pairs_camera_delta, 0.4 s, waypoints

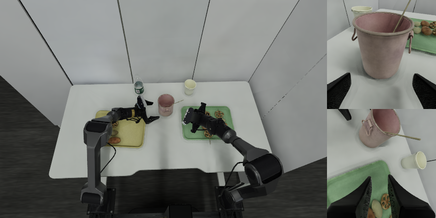R 146 29 1004, -32 -19 93, 34 -94 -7, 25. L -56 9 1133, 85 -7 53, 37 80 -48, 98. Camera 1034, 2 -50 -86

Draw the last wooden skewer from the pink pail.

R: position x=-19 y=-43 z=-19 rotation rx=+1.6 ry=+5.9 rz=-27.3 grip=+1 | L: rotation rx=-0.1 ry=-0.1 rz=-0.1 grip=+2
